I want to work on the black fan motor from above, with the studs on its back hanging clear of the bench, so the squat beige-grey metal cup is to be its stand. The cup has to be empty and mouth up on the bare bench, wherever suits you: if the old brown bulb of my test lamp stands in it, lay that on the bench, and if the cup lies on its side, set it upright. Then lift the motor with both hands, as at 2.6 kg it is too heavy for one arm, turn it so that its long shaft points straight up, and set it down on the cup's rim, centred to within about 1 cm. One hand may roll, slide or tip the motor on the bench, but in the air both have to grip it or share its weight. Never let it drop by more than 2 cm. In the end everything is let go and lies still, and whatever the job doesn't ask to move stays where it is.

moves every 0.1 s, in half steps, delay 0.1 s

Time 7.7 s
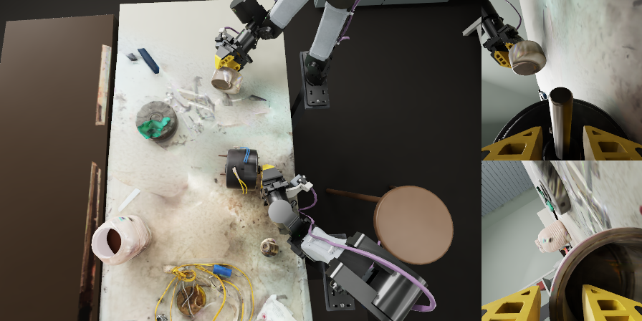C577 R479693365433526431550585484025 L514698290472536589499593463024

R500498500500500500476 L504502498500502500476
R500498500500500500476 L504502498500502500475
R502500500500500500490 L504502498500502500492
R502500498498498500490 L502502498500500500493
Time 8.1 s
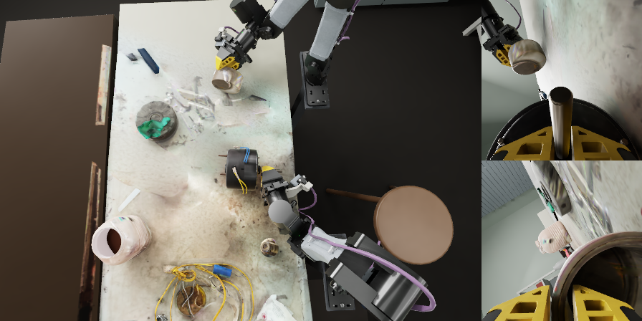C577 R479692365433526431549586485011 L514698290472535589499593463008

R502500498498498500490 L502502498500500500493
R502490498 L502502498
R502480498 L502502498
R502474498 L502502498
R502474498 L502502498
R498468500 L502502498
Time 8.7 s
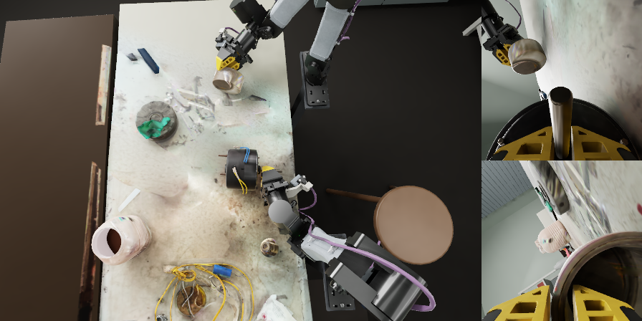C577 R479693365433527430552584483011 L514698290472535589499593463008

R496462502502498506490 L502502498
R494456504503498508490 L502502498
R494454504503498510490
R494458504503498510490
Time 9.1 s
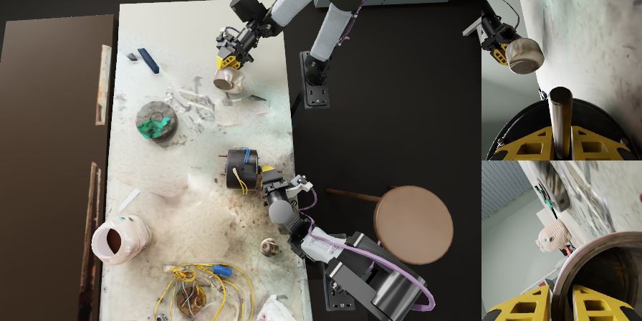C577 R480691365434528430553583483011 L514698290472535589499593463008

R494466502503498508490
R494470502503498508490
R494472504503498508490
R494472504503498510490
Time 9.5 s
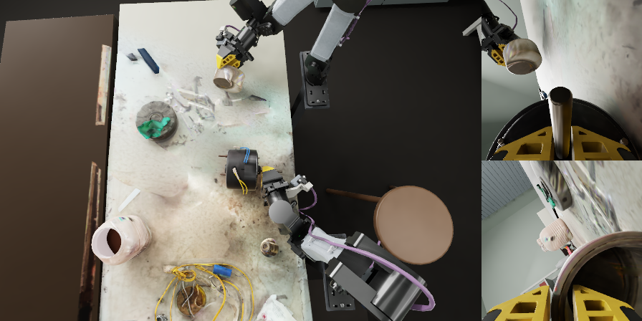C577 R480690364434528430553583483011 L514698290472535589499593463008

R494472504503498510490
R492472503505498512490
R494474504503498510490
R496482502502498508490
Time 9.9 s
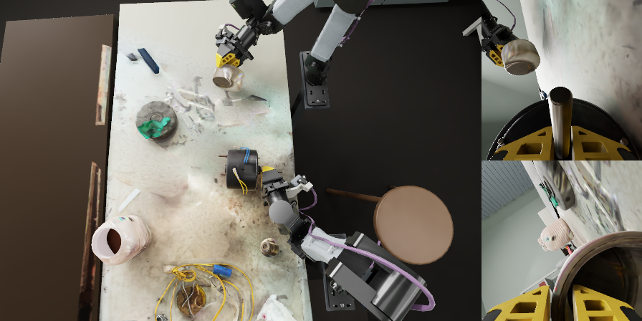C577 R479688365433527431552584484011 L514698290472535589499593463008

R500492500
R502498498
hold
hold
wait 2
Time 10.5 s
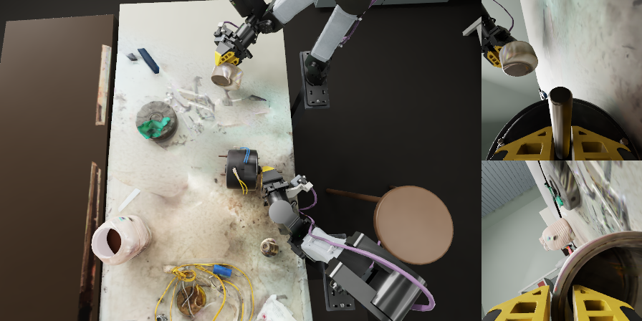C577 R479686365433527431550585484011 L514698290472535589499593463008

hold
hold
hold
hold
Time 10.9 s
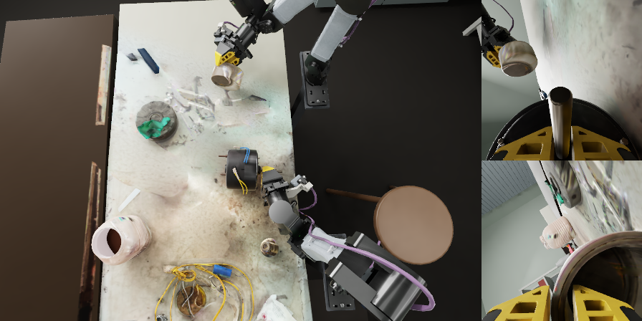C577 R479686365434526430550585484011 L514698290472535589499593463008

R502498492508494504490
R505498482513488509490
R508494470523480513490
R511490459531472518490
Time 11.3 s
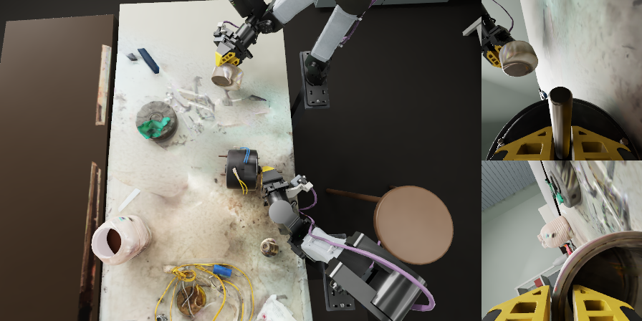C577 R479686364435526429547587489011 L514698290472535589499593463008

R513490453537468520490
R517496453539468520490
R521504453539470518490
R523510455541470517490
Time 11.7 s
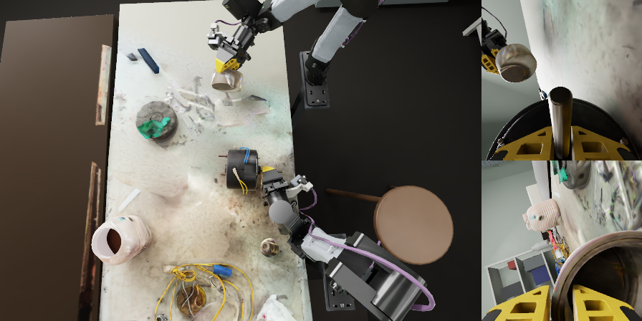C577 R480683357444529423534593510011 L514698290472535589499593463008

R523510457543470517490
R523510459545470519490
R524512461545470519490
R526514464545470519490
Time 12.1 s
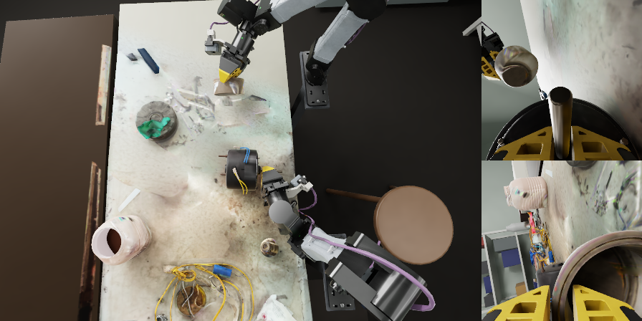C577 R483682349453536420519593531011 L514698290472535589499593463008

R526516464545472519490
R526516466547470519490
R526518466547470521490
R524518469547472521490
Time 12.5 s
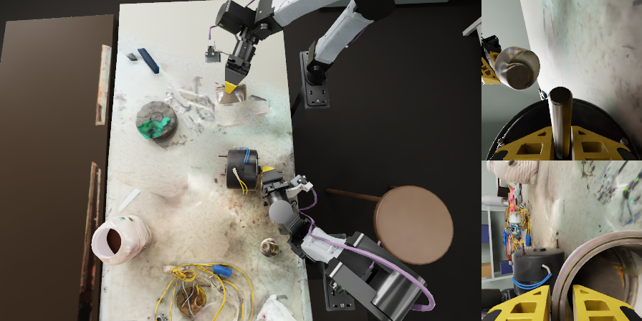C577 R487683342462546420500587550011 L514698290472535589499593463008

R524522471547472521490
R524522473549472523490
R521524477549472523490
R519522479549472525490
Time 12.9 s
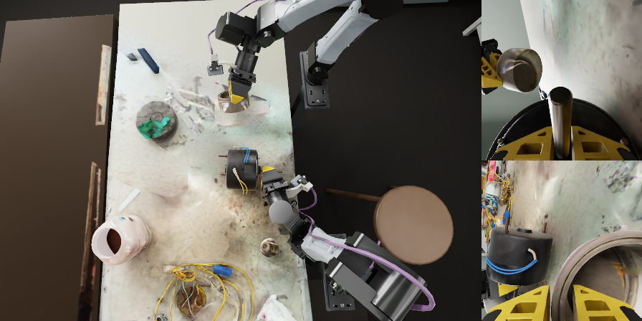C577 R491685335469556423480575563011 L514698290472535589499593463008

R519524481549472525490
R517524483548472527490
R517526485550472527490
R515528487550472529490
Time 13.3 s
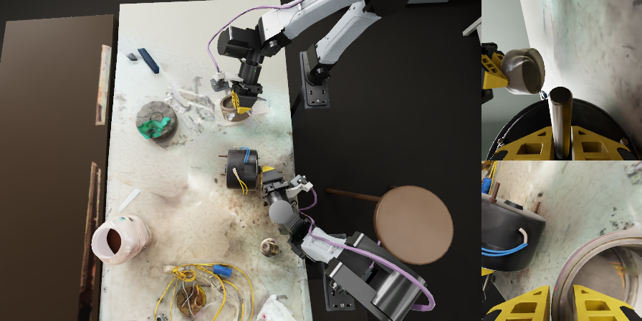C577 R495689328475566429460560569011 L514698290472535589499593463008

R515530491550472529490
R512530493550472529490
R512532497550474529490 L500494500500500492493
R512532497550474531490 L498486500501500486493
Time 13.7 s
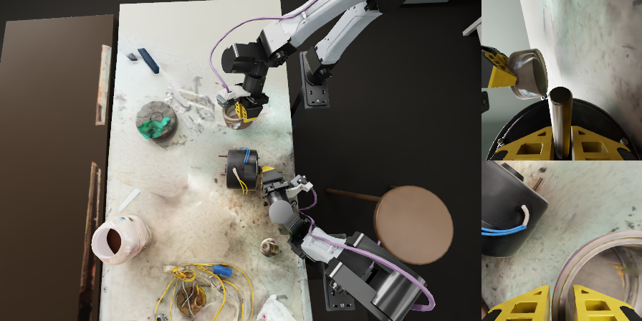C577 R499692323478575437440540569011 L514698290472535589499593463008

R510534501552474531490 L494474500502500474493
R508536502552474533490 L492462503506500462493
R503546508546480529490 L481446509511500447493
R499556514542484527490 L475434510516498437493
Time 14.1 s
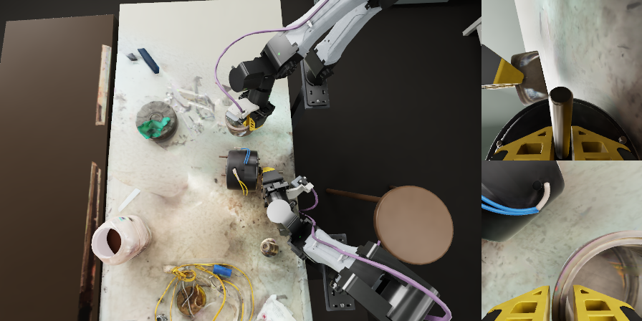C577 R503695318478582447424520562011 L514697289475540588502591460008

R491562519533494520490 L467428512518494429493
R487564521525500514490 L463426514519492427493
R481544519517504513490 L457430513517492425493
R479526515513504513490 L453434511517492427493
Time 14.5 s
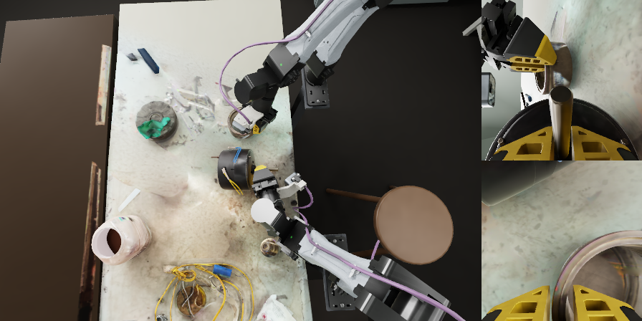C577 R505703319477586454419510558011 L510690289483542589526589463008

R479512513513504513490 L449440511517492427493
R485514515513504509490 L447444511516494429493
R487516517514504507514 L443448513514494431493
R489516517514504507511 L443454513514494433493
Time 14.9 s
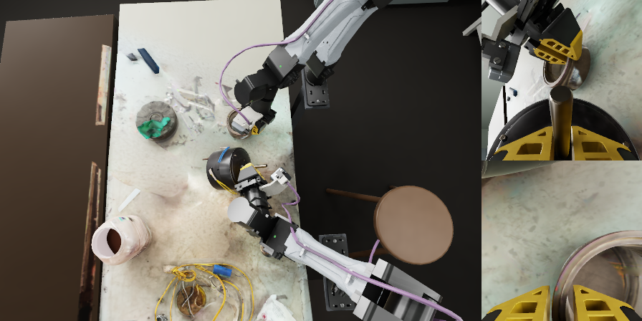C577 R504703319475585454419508559012 L502684290491542590555578469008

R491514515514502507523 L443462513512494437493
R497514514512502503513 L443466513512494439493
R510490525510502501507 L443472513512494441493
R520464533506502498500 L441476512512496443493
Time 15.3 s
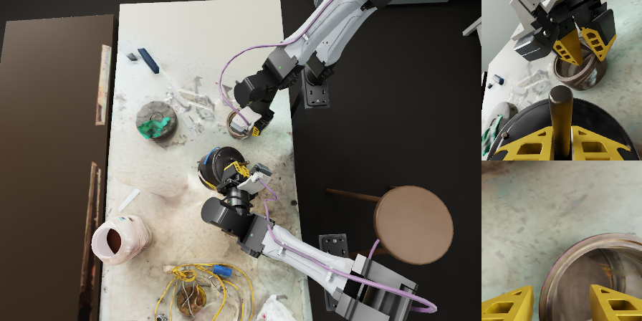C577 R502704320471586457419502559035 L493681290498541591578558475008

R522434533500498498500 L447482513509498446493
R518412533496496498500 L449488513509498450493
R512418525496494496500 L459490512508500464493
R498428500488486497500 L465494514508500468493
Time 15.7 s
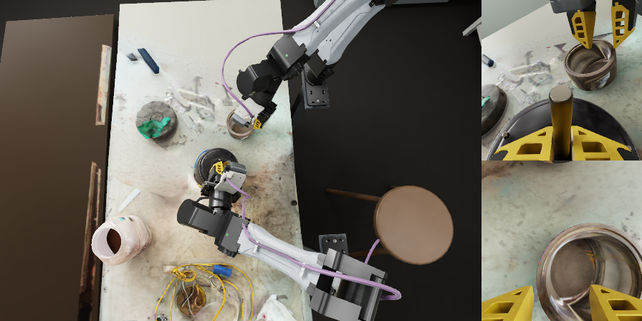C577 R502695324467585458419498559035 L483680290504539592593532482008

R487440479482478497500 L467498514508502472493
R474440464478474499500 L467500516508502472493
R463438454474472498500 L469504516508502474493
R461436449472468500500 L473506516507504478493
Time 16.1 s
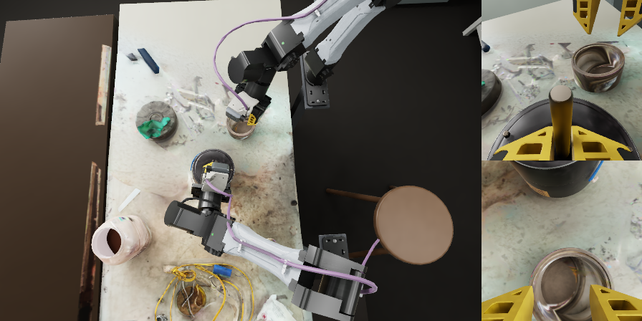C577 R496686321468581451415498553035 L478682290507537593598514487008

R461434449470468502500 L475508516507504480493
R459430447468468504500 L481508515507504486493
R457426445468468506500 L485508519505504490493
R455426445467468508500 L487506521504506494493
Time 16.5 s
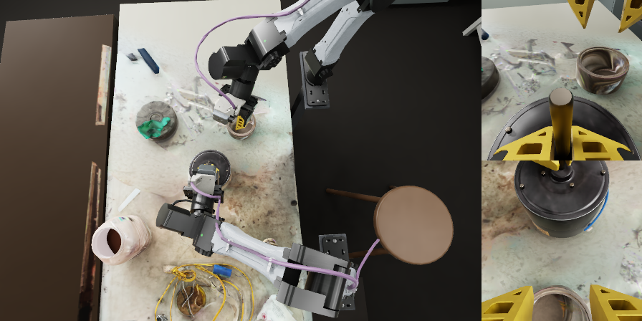C577 R487679315472575439409501542035 L474684289509535593600500490008

R456430441467470508500 L491504521504508496493
R460438441468472506500 L491504521504506496493
R463444446470474506500 L491504519504506498493
R469448452472476506500 L491506519
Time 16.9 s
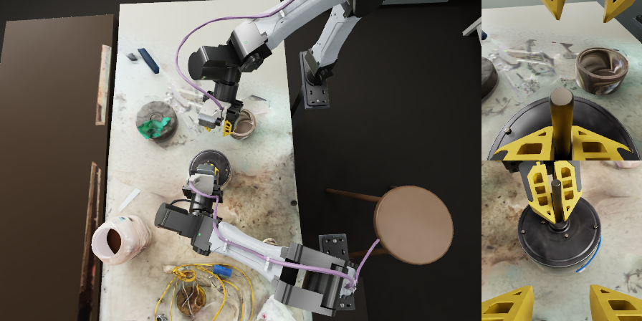C577 R479673307477567429405501531035 L474684289510535593599500489008

R480454465478482505500 L491506519
R488466469482486503500 L491506519
R494476470484490501500 L491506519
R494484472486492499500 L491504519
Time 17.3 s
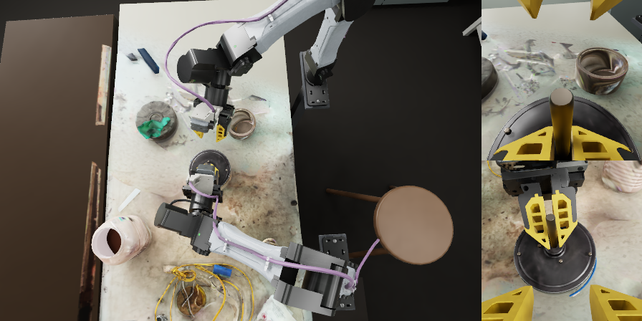C577 R475671302480562424403500525035 L474684289510535593599500489008

R496486472488494499500 L491504519
R500484468488494497500 L491506519
R500484468488494497500 L491504517
R498486472488496495500 L493504510
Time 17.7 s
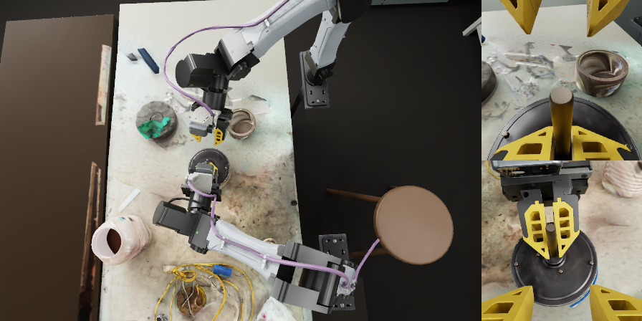C577 R474672300480561423403498523035 L473684291512533594599500487008

R498488474490496495500 L496506506
R497484480490498495500 L496506506
R499480484490498495500 L496506506
R499478486490498495500 L496506506
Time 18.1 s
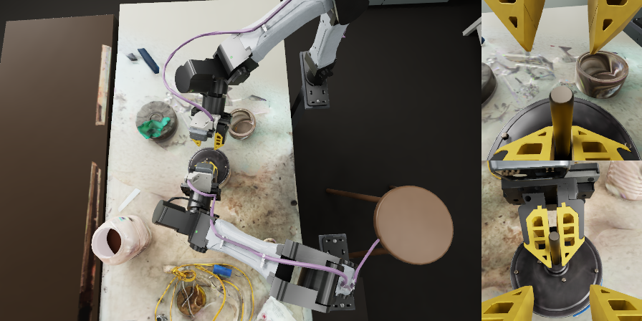C577 R474673298481560422403498522035 L473684291513533594599499487008

R499478488490498495500 L496506506
R501478488490498493500 L496506506
R501478488490498493500 L496506506
R503482490492498494500 L496504506
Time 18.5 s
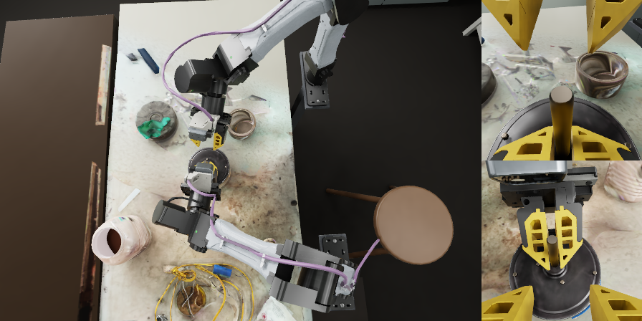C577 R473672297481559422403498523035 L473684291513533594599500487008

R504488492494498496500 L496504506
R506496496496498496500 L496506506
R506500498 L496506506
L496506506
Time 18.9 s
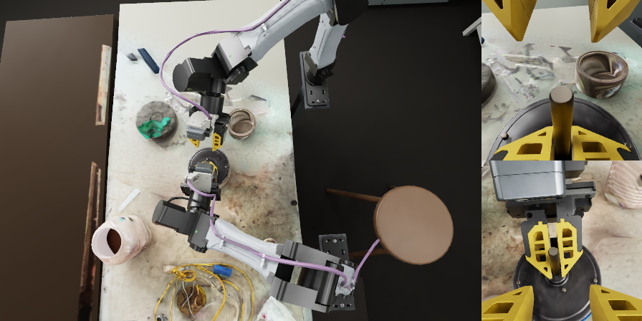C577 R473670296482557420402500522035 L473684291513533594599499487008

L496504506
L496506506
L496506506
R500504502 L496506506
L496506506
L496506506
L496506506
L496506506
L496504506
R499512486 L496504506
R498520472 L498504504
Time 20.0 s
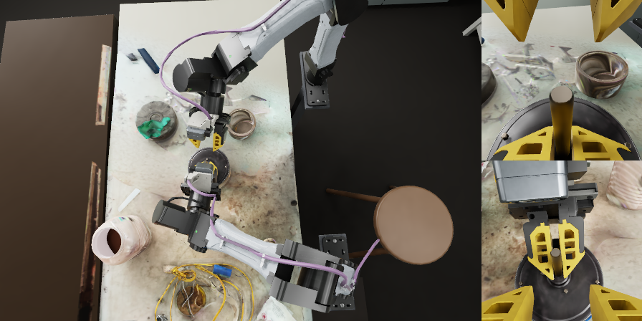C577 R474670296483557420402501522035 L473684291513533594599499487008

R495528456 L498502504
R489526453 L498502502
R482518463500506506500
R476510472500508508500 L500500502
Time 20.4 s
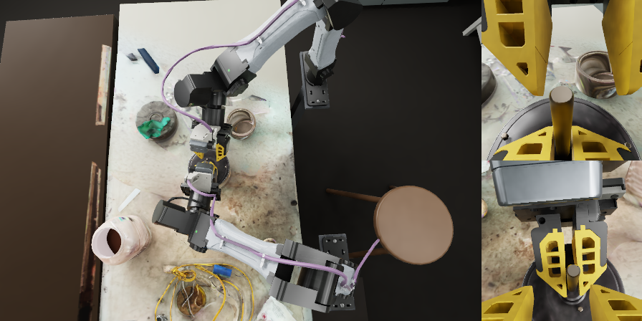C577 R476675289488558419402505518035 L473684291513533594599499487008

R473506478500510508500
R475504484500510508500
R479498491502508508500
R480494495502508508500
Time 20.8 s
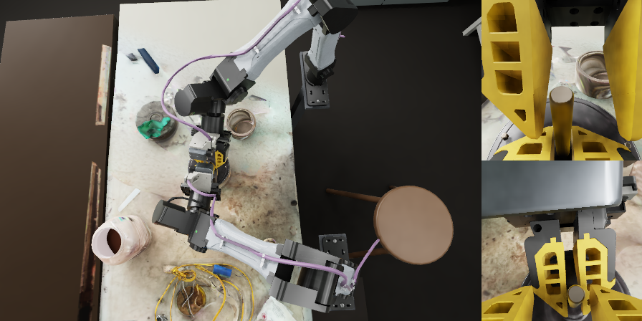C577 R475678286487558419402505519035 L473684291513533594599499487008

R480492497502508508500
R480492497500506508500
R480492497500506508500
R484492499500506508500
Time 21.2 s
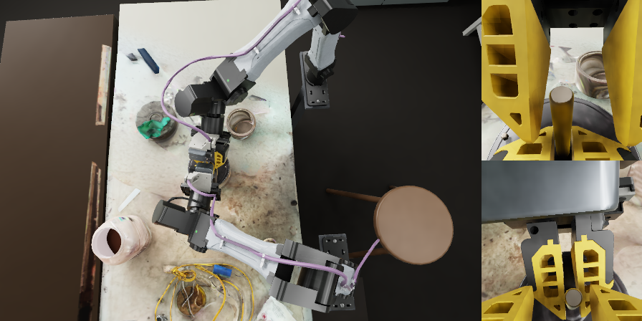C577 R474678286486558419402504520035 L473684291513533594599499487008

R488494499500504506483
R494496500500502504483
R498498500500500502491
hold
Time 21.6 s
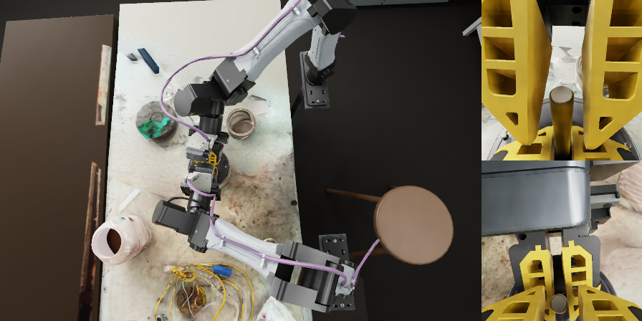C577 R472677286483557420402501522019 L473684291513533594599499487008

hold
hold
R502498500500500500482
R502498500500500500482
R500498500500500500493
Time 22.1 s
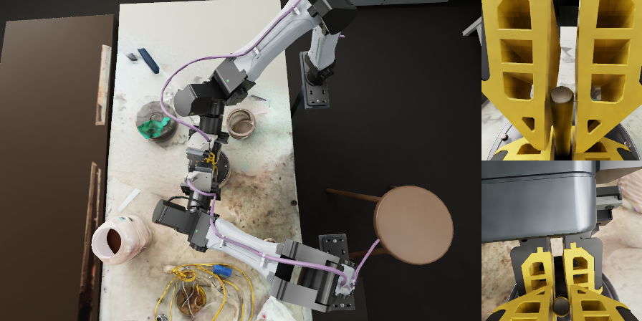C577 R473677286483557420402501521008 L473684291513533594599499487008

R500498500500502498493
R500498500500502498493
R500490500 L500492498
R500480500 L500482498
R500472500 L500474498
R500464500 L498464498
R500464500 L498464498
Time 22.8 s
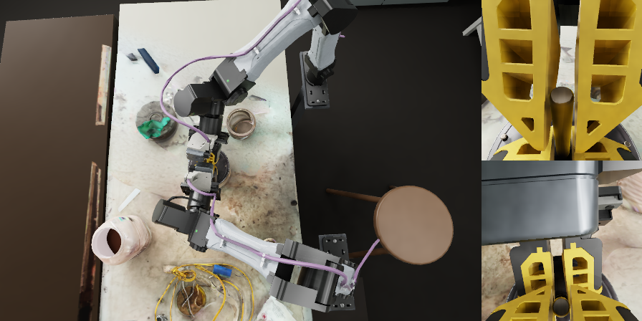C577 R472677286483558420402501522008 L473684292513533594599499487008

R500464500 L500466498
R502464498 L500466496
R502464496494498502493 L500464494
R502464496494498502493 L500466494
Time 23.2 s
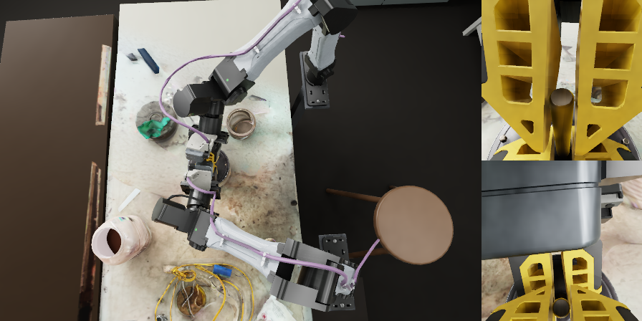C577 R472677286482560422403501523008 L473684292513534593599499487007

R500464496494498502493 L500466494
R500464496492498502493 L500466494
R502466494492498502493 L500466494506502500493
R500466494492498503493 L498468494506502502493
